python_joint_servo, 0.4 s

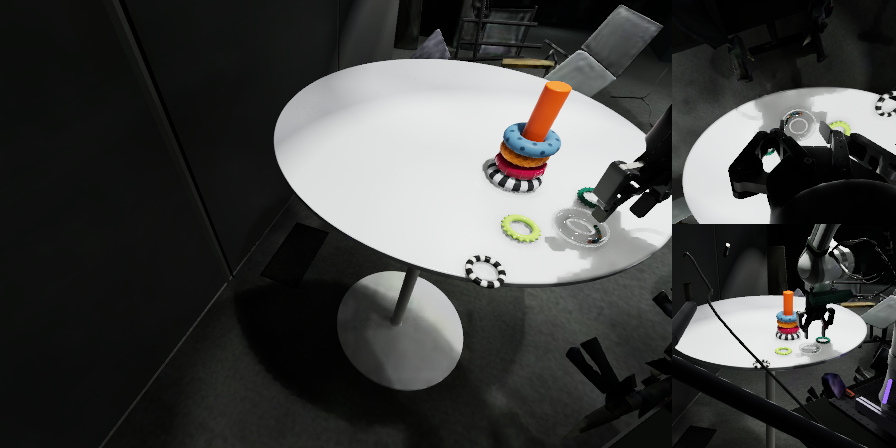R joints 29 1 -30 -157 0 159 15, 402 -8 75, 2 -1 -100, 26 96 -1, 64. Camera 265 536 423, 62 -29 -73, -42 -91 1
arm.servo_j([0.509, 0.023, -0.527, -2.737, 0.006, 2.774, 0.270])
arm.gripper.move(0.064)

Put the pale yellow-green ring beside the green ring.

arm.servo_j([0.569, -0.013, -0.475, -2.751, -0.018, 2.740, 0.058])
arm.gripper.move(0.077)
